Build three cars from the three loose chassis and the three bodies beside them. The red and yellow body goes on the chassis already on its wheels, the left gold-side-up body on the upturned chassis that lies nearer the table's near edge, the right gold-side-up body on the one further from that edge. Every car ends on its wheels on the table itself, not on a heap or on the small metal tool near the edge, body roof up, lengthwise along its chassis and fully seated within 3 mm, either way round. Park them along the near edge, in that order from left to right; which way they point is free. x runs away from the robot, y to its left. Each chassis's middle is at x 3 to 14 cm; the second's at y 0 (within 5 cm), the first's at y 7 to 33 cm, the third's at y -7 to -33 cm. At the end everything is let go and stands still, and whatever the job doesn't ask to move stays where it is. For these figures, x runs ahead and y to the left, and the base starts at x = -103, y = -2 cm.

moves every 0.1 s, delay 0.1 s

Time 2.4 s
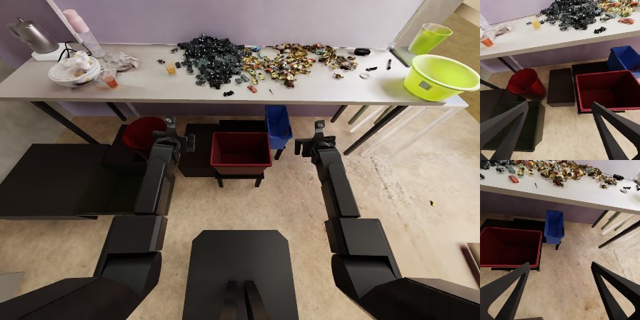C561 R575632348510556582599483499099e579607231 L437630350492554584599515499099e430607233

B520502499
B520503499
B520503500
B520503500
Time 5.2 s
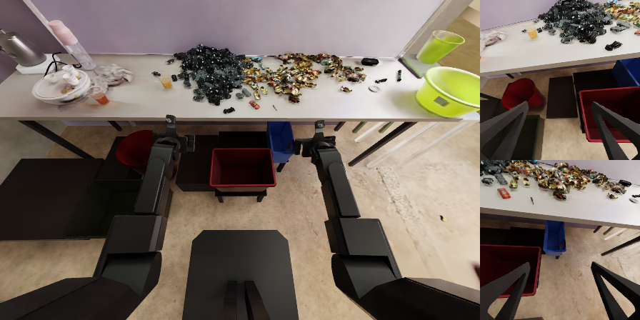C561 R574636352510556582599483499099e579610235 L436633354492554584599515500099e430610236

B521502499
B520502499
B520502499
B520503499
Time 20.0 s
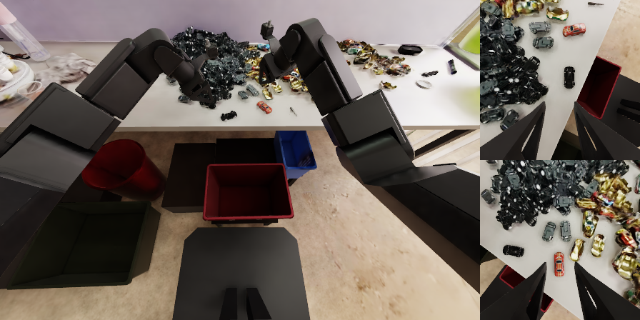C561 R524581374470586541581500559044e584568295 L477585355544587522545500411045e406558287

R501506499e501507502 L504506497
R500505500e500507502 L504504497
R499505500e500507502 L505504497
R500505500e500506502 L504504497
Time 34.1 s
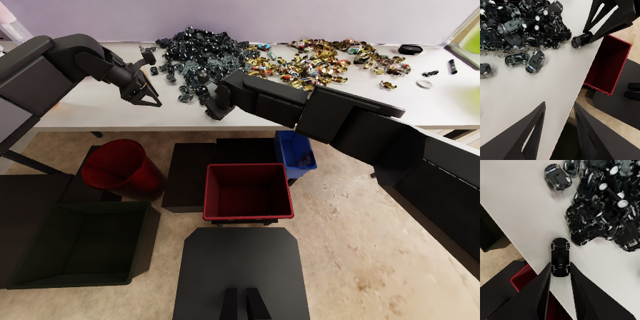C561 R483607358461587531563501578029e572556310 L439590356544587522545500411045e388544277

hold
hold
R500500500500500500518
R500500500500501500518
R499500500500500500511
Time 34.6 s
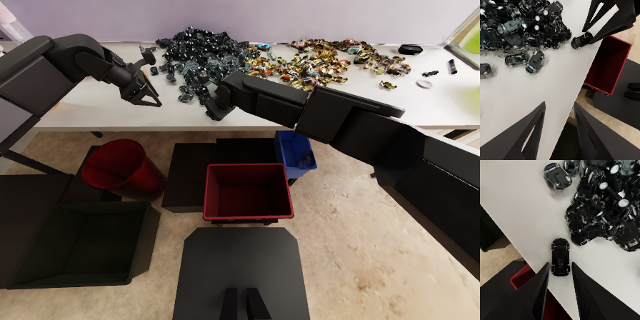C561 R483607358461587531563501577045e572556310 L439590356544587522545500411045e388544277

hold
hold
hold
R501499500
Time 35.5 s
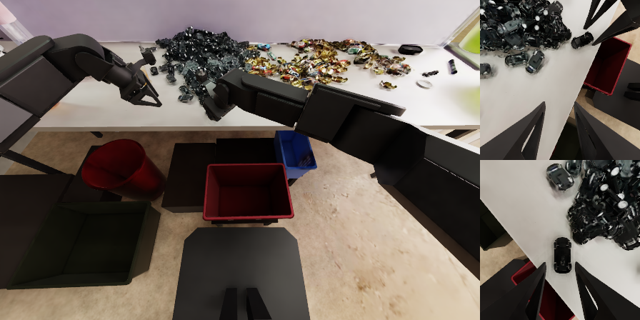C561 R482603356462588530562500578046e573555310 L439590356544587522545500411045e388544277

R527478508500504502500
R538482512501506501500
R530487509501504501500
R528490507501503502500
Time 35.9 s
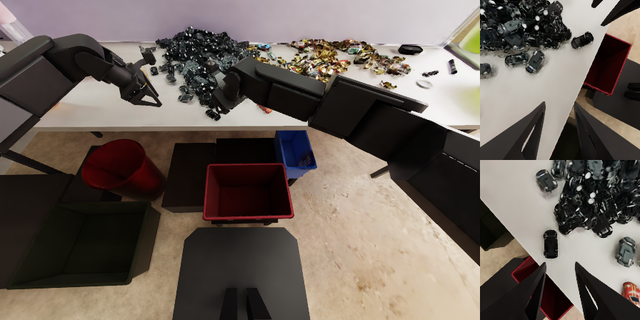C561 R494598359464588532567500575046e581553310 L439590356544587522545500411045e388544277

R531490507500504502500e526504491
R540491508500505501500e531504489
R543494511501507501500
R542498507500506501500
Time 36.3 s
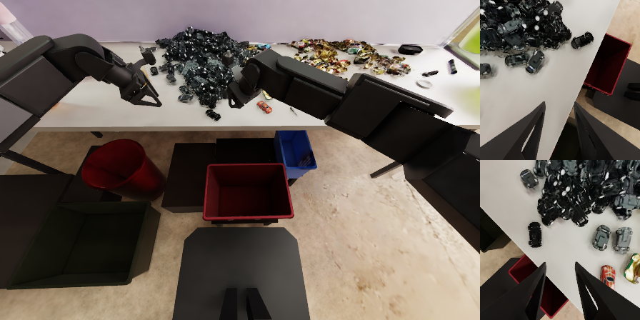C561 R506595361465587534570500571046e590552307 L439590356544587522545500411045e388544277

R539495506500505501500
R540495507500505501500
R540496507500505501500
R538496507500506501500
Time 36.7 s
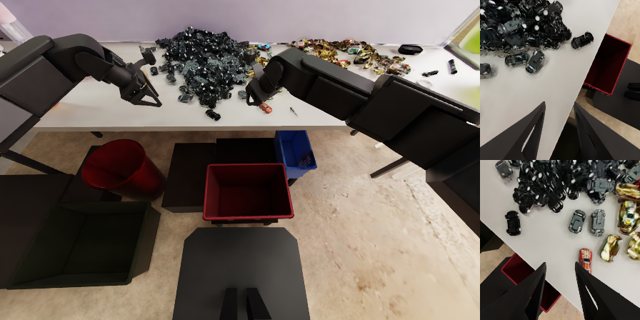C561 R520594364468587537574499567046e600551303 L439590356544587522545500411045e388544277

R533500507500505502500
R527502507500504502500e515506488
R523505506499504501500e511507491
R516508508500504501500
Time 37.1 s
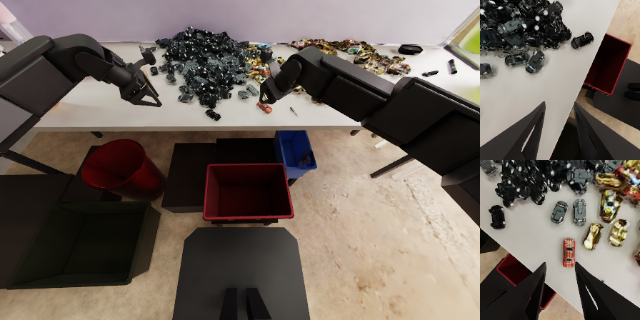C561 R529595365467587537577501564046e606552299 L439590356544587522545500411045e388544277

R513510509501503500500
R510510508
R508508505
R505506504
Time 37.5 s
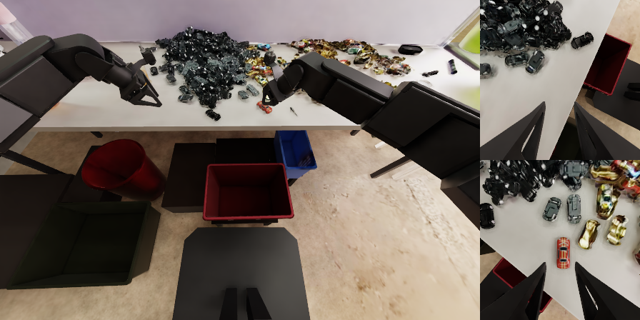C561 R531598368468587539578501563046e606553299 L439590356544587522545500411045e388544277

R503507504
R503509504
R501509504
R499509503
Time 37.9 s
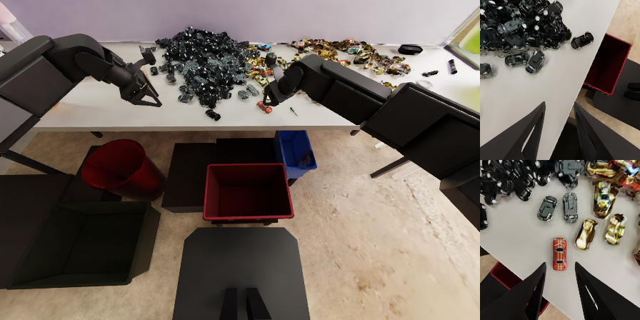C561 R532600369468586539578500562046e606553299 L439590356544587522545500411045e388544277

R500506502
R501504501
R502503501
R502502501
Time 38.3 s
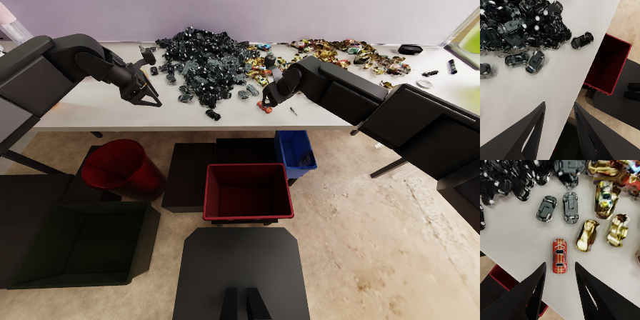C561 R532601369468586539579501562046e605554299 L439590356544587522545500411045e388544277

R501502500
R501502500
R501502500
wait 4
R499503501
R497505502
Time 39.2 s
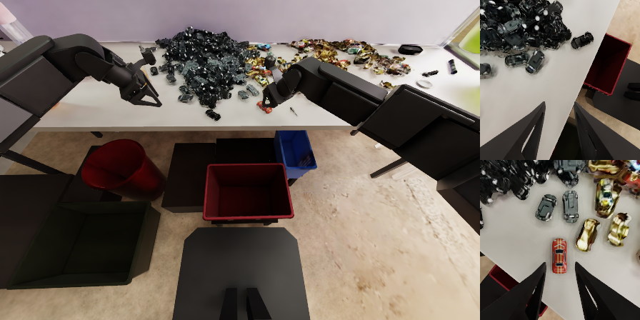C561 R532601370469586539579500562046e605554299 L439590356544587522545500411045e388544277

R496505502
R494505502
R494506502
R495506501
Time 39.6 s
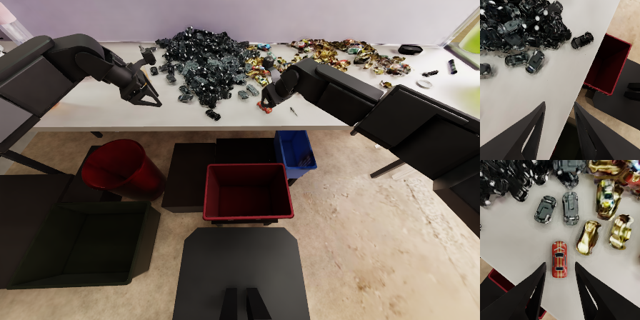C561 R530602371468586540579501561046e604555299 L439590356544587522545500411045e388544277

R497505499
R499504499
R500503499
R500503499
R499502499
R500503499
R499502499
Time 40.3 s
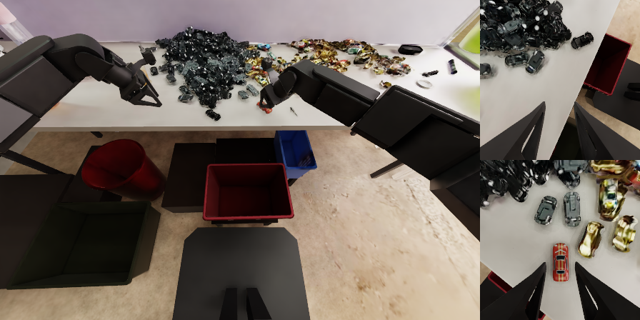C561 R530603371468586540579501561046e603555300 L439590356544587522545500411045e388544277

hold
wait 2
R498503500
R498506501
R498508501
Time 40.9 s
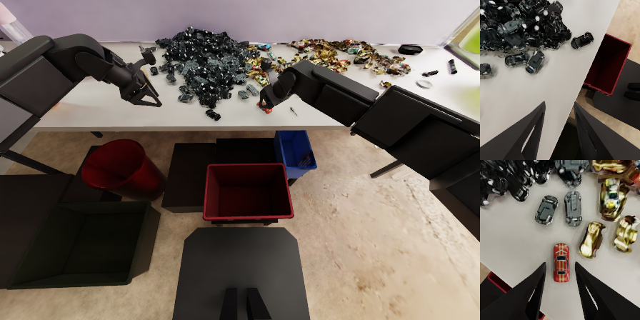C561 R529604371468586540579501562046e602556300 L439590356544587522545500411045e388544277

R499509501
R499509502
R499508503
R500505501
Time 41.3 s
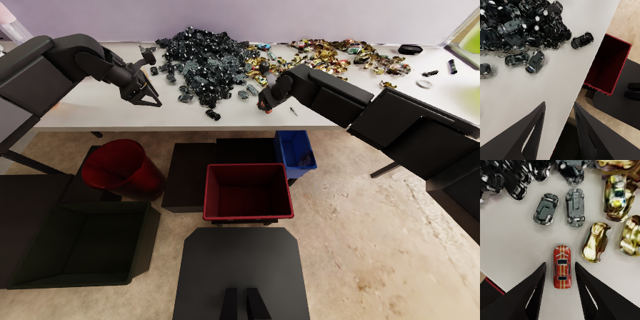C561 R528607372468586540579501562046e601556300 L439590356544587522545500411045e388544277

R501503500
hold
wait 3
R501501500499500499495
R501501500499500499495
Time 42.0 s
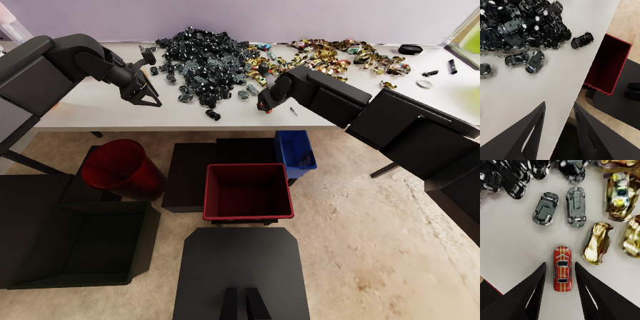C561 R528608372469587539579501562045e601557300 L439590356544587522545500411045e388544277

R500500501500500500493
R499499501500500500493
R499499501500500500493
R499499500500500500493
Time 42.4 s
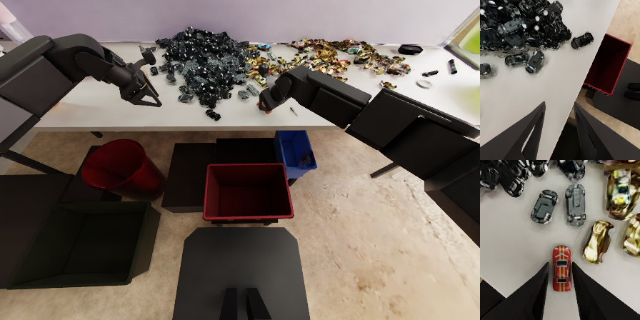C561 R529608372469587539579501562035e601557300 L439590356544587522545500411045e388544277

R499500500500500500493
R499500500500500500493
R499500500500500500493
R500501500500500500495
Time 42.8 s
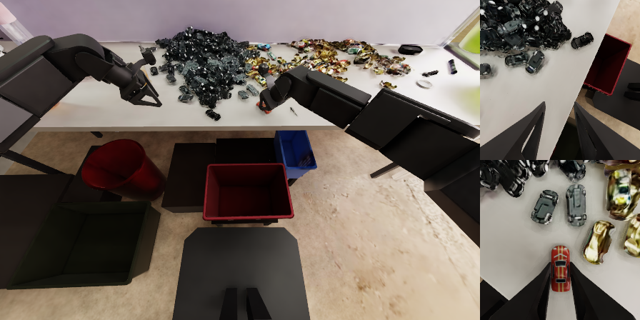C561 R528608372469587539579501562029e600557300 L439590356544587522545500411045e388544277

R500501500500500500495
R500497500500500500507
R500494500
R497486499
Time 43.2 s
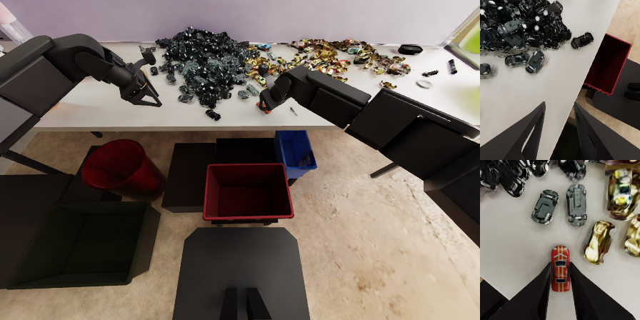C561 R529608372470587538579501562029e600556301 L439590356544587522545500411045e388544277

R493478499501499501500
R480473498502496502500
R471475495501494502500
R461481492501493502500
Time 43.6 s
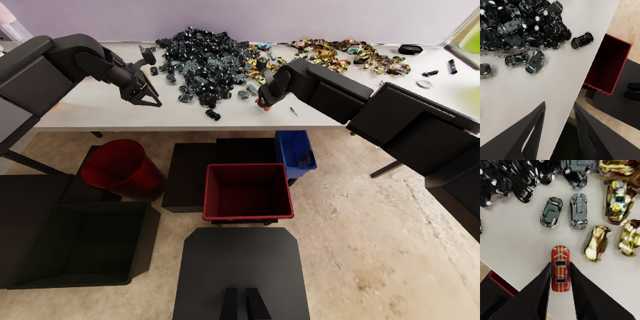C561 R524602370469588537577500564028e598555303 L439590356544587522545500411045e388544277

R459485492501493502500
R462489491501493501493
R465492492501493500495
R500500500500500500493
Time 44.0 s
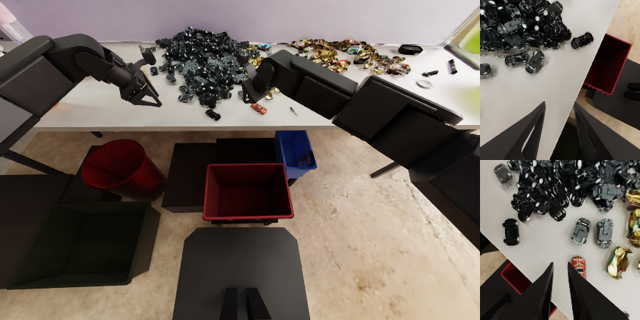C561 R508597367464587534571501571019e592554306 L439590356544587522545500411045e388544277

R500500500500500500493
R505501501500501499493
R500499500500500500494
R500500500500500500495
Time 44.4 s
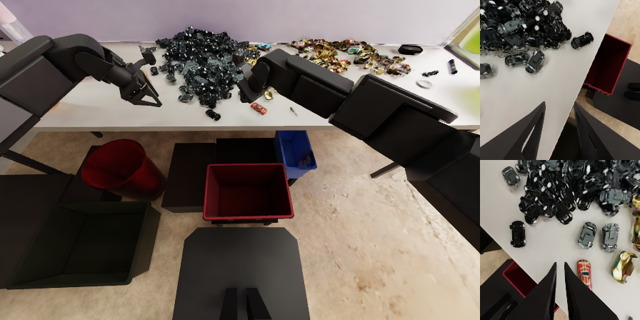C561 R508597367464587534571501571009e590554306 L439590356544587522545500411045e388544277

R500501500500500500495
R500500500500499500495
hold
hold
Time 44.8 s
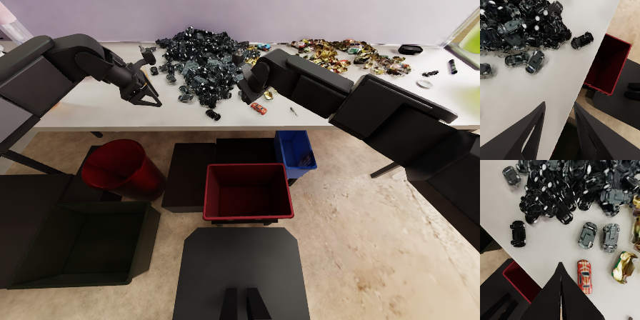C561 R508597367464587534570501571000e591554306 L439590356544587522545500411045e388544277

hold
R512498500500500500540
R524495499500500500540
R537493500501500500540
R541492501501501500524
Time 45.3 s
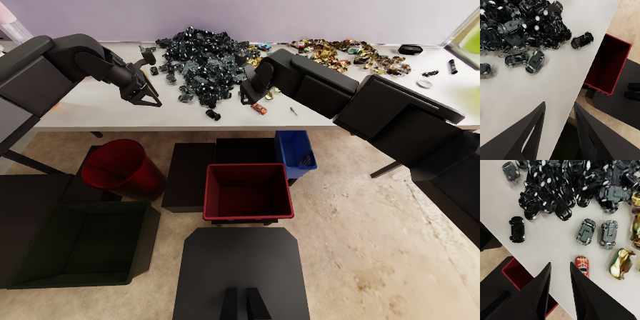C561 R515597366465587533569500572043e595553305 L439590356544587522545500411045e388544277

R531492500501501501511
R521494501
R517499501
R514500502
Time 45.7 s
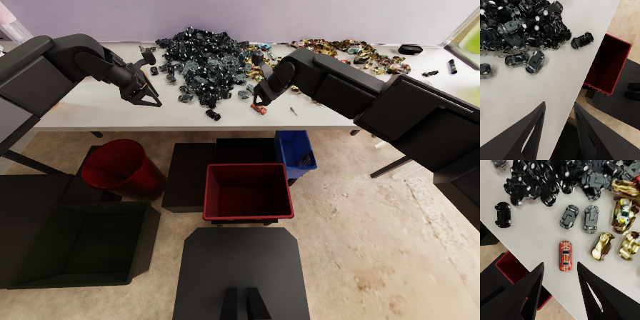C561 R524596366465587534569499573053e603551302 L439590356544587522545500411045e388544277

R509504504
R502508504
R502511503
R502509501
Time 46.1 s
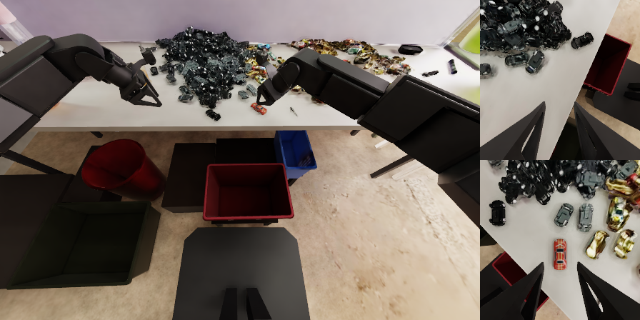C561 R527597368465587535570499572053e604551301 L439590356544587522545500411045e388544277

R498508501
R497508501e495510499
R497510501e495511499
R497510501
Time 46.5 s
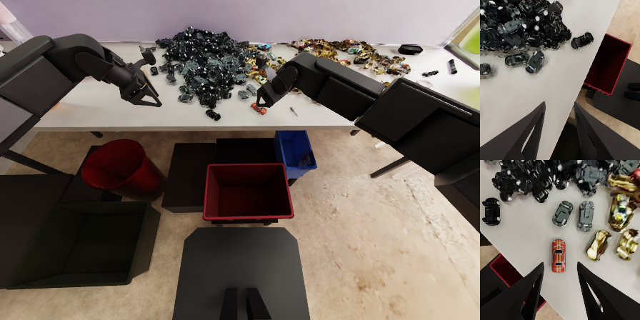C561 R526601368465587534569500572053e603553301 L439590356544587522545500411045e388544277

R499505503
R499502502
hold
hold
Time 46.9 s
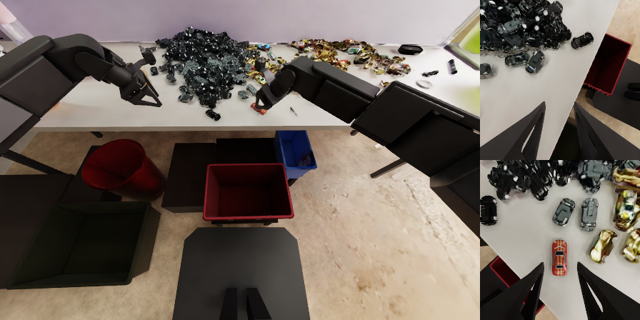C561 R525602368465587534569500572053e602554301 L439590356544587522545500411045e388544277

hold
hold
hold
hold
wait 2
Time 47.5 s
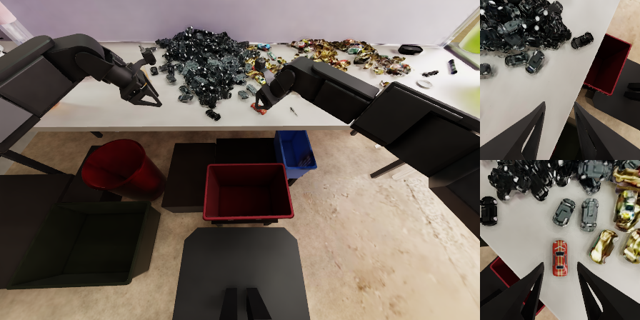C561 R525602368464587535570500572053e602554301 L439590356544587522545500411045e388544277

hold
R499502501
R498504501500499501500
R497507502
R498509503
R499507502
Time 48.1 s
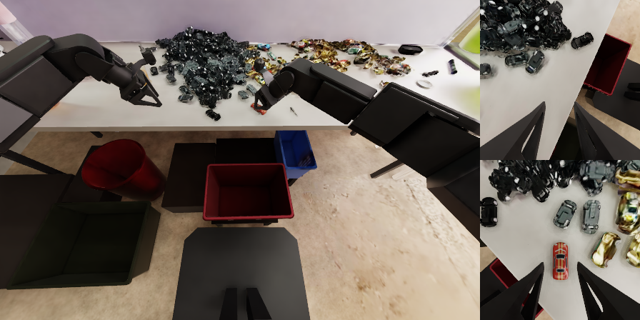C561 R524603369463586535569501572053e601555301 L439590356544587522545500411045e388544277

R498507501
R499508501
R498509500
R498509500
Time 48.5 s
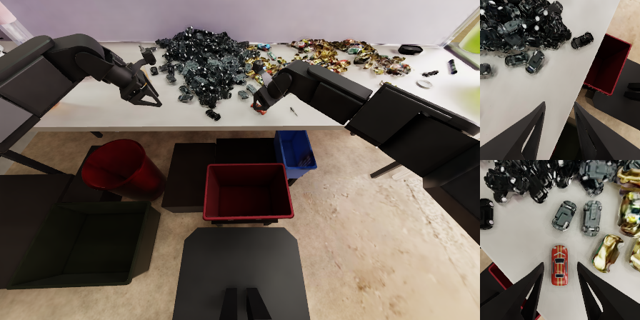C561 R523605370462586535569501572053e600556301 L439590356544587522545500411045e388544277

R498509501
R499508500
R500507499
R501505498
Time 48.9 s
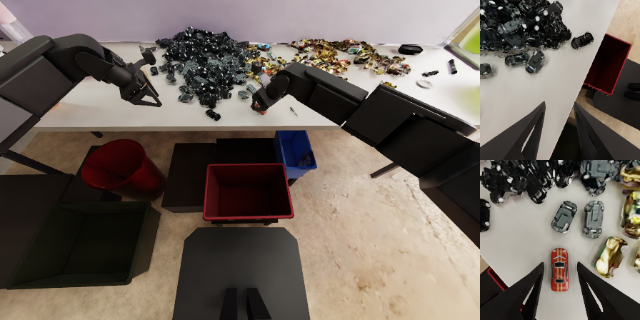C561 R523606371462586535570501572053e599556302 L439590356544587522545500411045e388544277

R500504498
R500504498
R500504498
R500504498
R500502499
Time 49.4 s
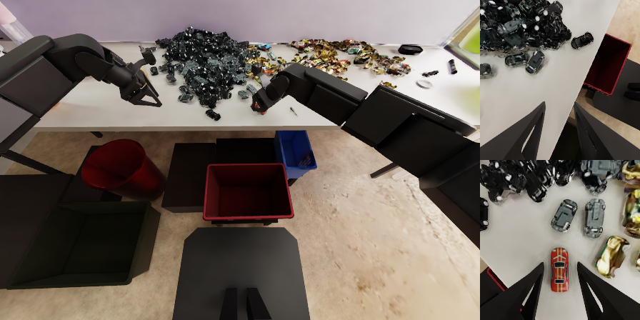C561 R523607371462586535569501572053e598556302 L439590356544587522545500411045e388544277

hold
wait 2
R500500500500500500495
R500500500500500500495
R500500500500500500493
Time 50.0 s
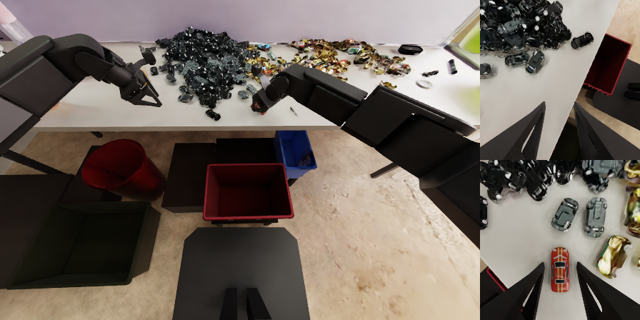C561 R523607371463586535569501572049e598556302 L439590356544587522545500411045e388544277

R500500500500500500493
R500500500500500500493
R500500500500500500493
R500500500500500500493
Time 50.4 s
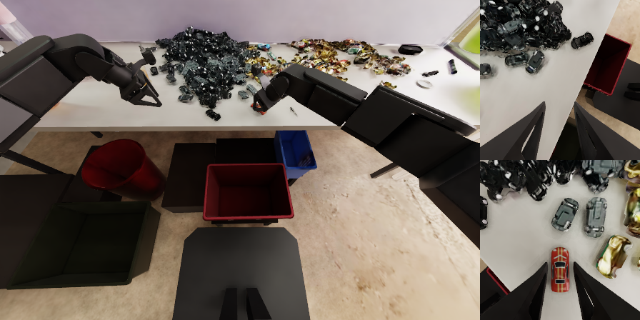C561 R523607371463586535569501572038e598556302 L439590356544587522545500411045e388544277

R500500500500500500493
R500500500500500500493
R500501500500500500493
R500501500500500500493
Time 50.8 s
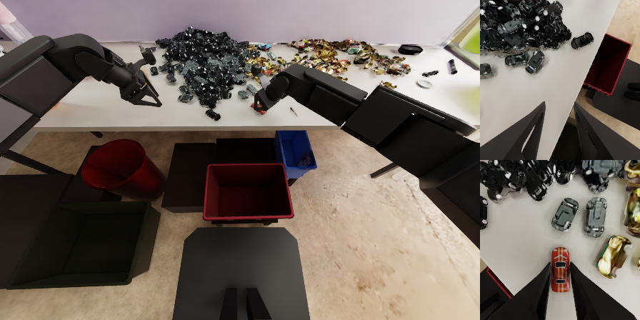C561 R523607371463586535569501572029e598556302 L439590356544587522545500411045e388544277

R500501500500500500493
R500501500500500500495
R500501500500500500495
R500498500500500500507
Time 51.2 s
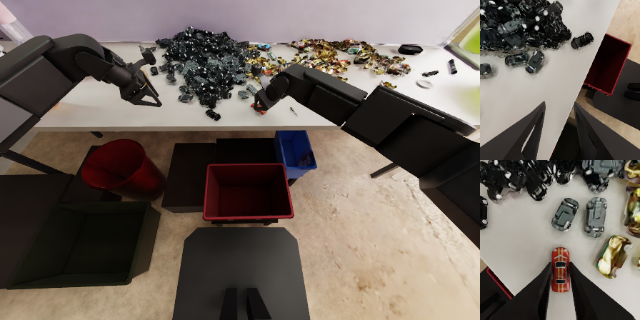C561 R523607371463586535569501572028e598556302 L439590356544587522545500411045e388544277

R500494500
R498487499
R496480500
R485474499501498501500
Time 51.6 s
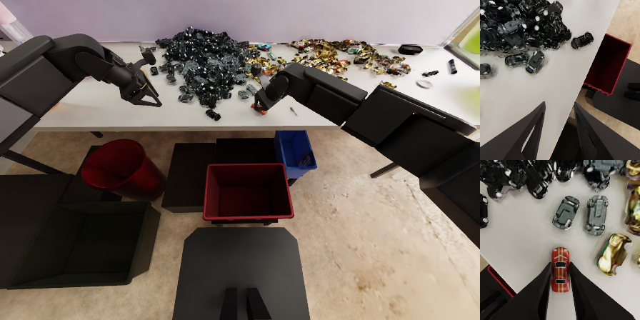C561 R523605369464587533569501572028e598556302 L439590356544587522545500411045e388544277

R476474497501498502500
R464480494501497502500
R458484491501495502500
R464486493501496502500
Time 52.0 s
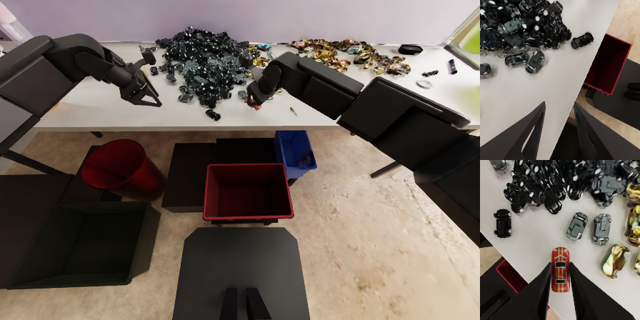C561 R512599367463587532567501574028e593554305 L439590356544587522545500411045e388544277

R467489494501497501500
R467492493501497501500e477506506
R468493493501497500500e478506505
R470496494500498502500
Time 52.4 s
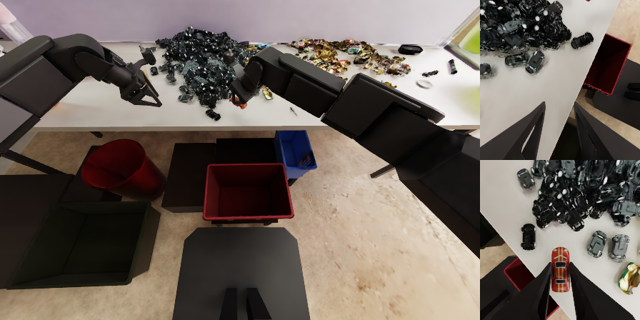C561 R498595364461587531563501577028e585555308 L439590356544587522545500411045e388544277

R478498498
R485501500
R488504499500500500500
R490507499
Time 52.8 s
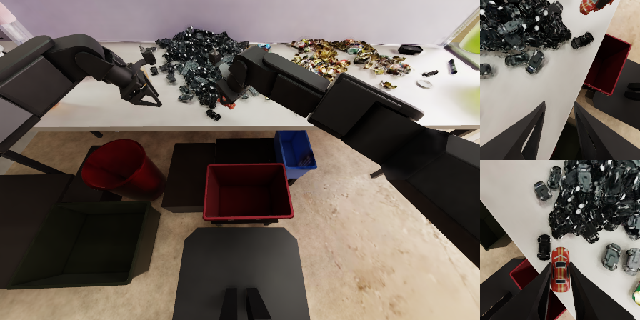C561 R491594363460586531563501578028e579556309 L439590356544587522545500411045e388544277

R492508499
R495509498
R496508499
R496508500
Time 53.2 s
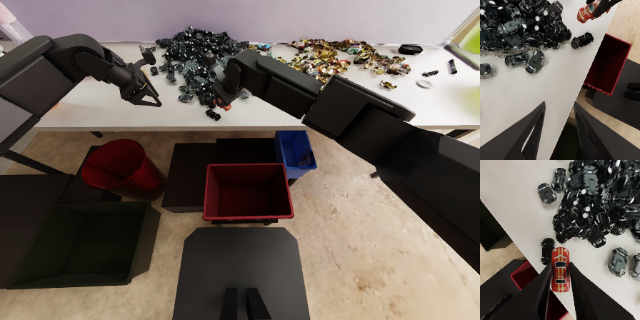C561 R488596362460586531563501578028e576556309 L439590356544587522545500411045e388544277

R495508499
R494509498
R495508499
R498506499
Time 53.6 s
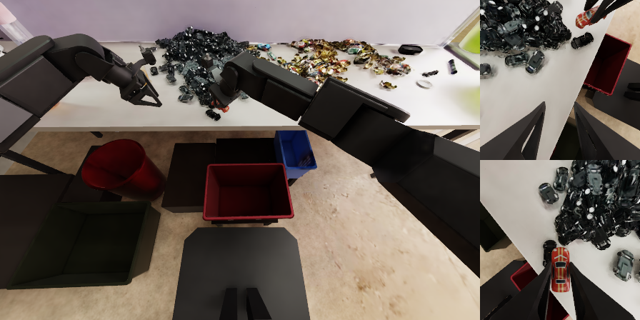C561 R486598362460586531563501578028e575557309 L439590356544587522545500411045e388544277

R500504500
R501504500
R501503500
R501503500
R501503500
R500502501
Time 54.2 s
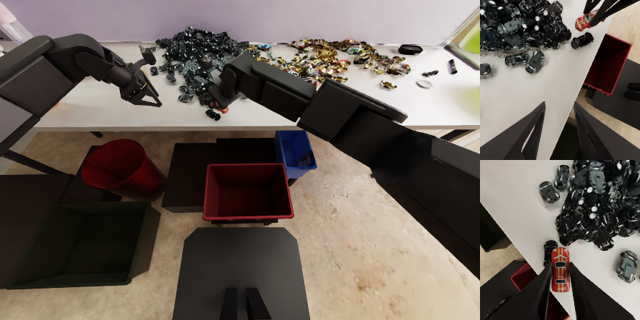C561 R486599362460586531563501578028e574558309 L439590356544587522545500411045e388544277

hold
hold
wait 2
R497502499500499500500
R495505499500498500500
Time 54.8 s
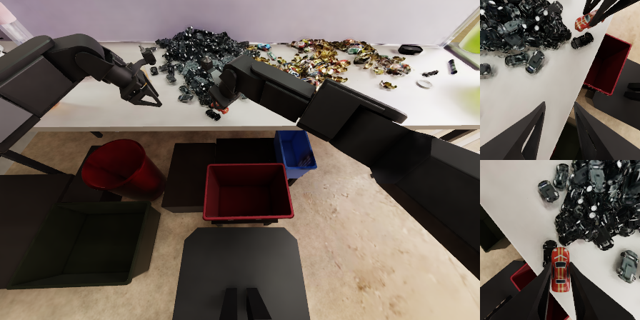C561 R486599362460586531563501578028e573558309 L439590356544587522545500411045e388544277

R493507499
R494509499
R495508498
R498506499
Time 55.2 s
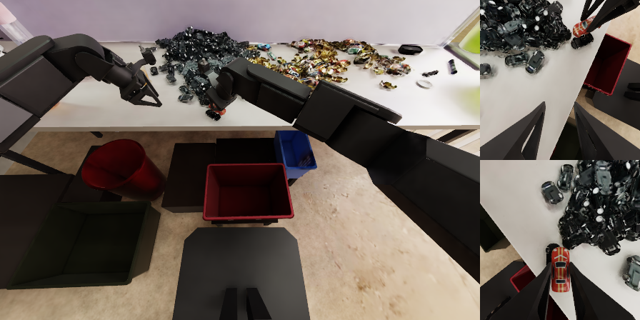C561 R483601362459586531562501579028e572558309 L439590356544587522545500411045e388544277

R498505499
R496506499
R494507498
R496505498
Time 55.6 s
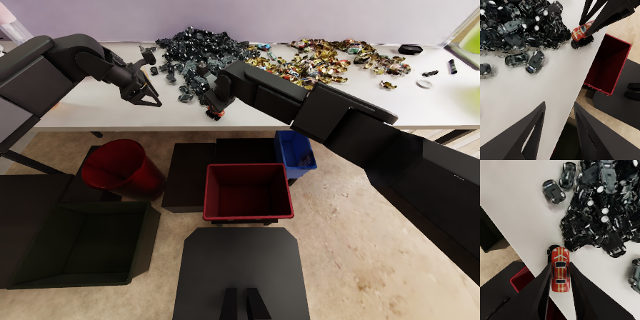C561 R481603361459586531562501579028e570559309 L439590356544587522545500411045e388544277

R499503499
R501502500
R502502500
R502502500
R502502500
R501502500
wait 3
R499501500
R498503500
R498504500
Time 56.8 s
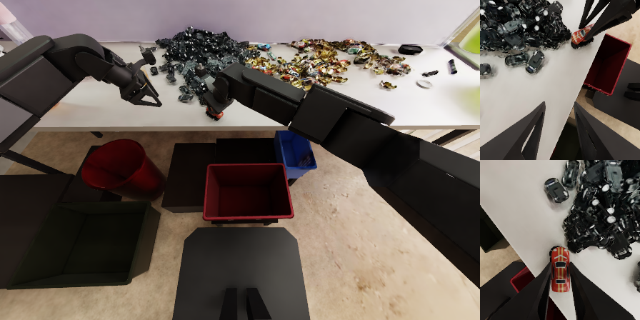C561 R481603361459586531562501579028e569559309 L439590356544587522545500411045e388544277

R496504499
R494503498
R493503497
R494502497
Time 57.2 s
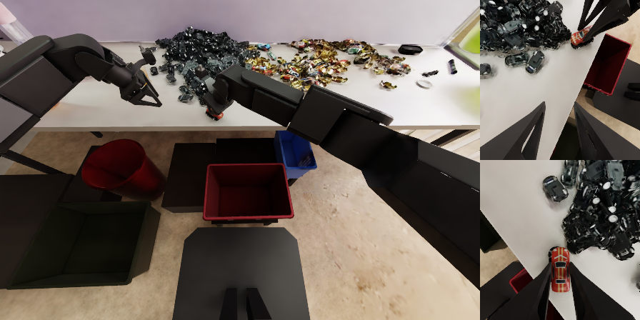C561 R480605361460586531562501579028e569560309 L439590356544587522545500411045e388544277

R496501498
R497500499
R497500499
R497500499
